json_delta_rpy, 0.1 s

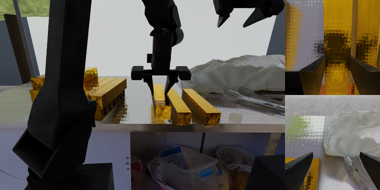R 352 -229 290, 77 -2 -64, -2 -100 0, 86. L 311 19 67, 20 -1 -98, -6 -100 0, 37. Camera -177 107 231, 94 -6 -33, -6 -100 0

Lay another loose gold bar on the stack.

{"left": {"position": {"x": 0.2, "y": -0.1, "z": 6.7}, "grip": 0.39}}
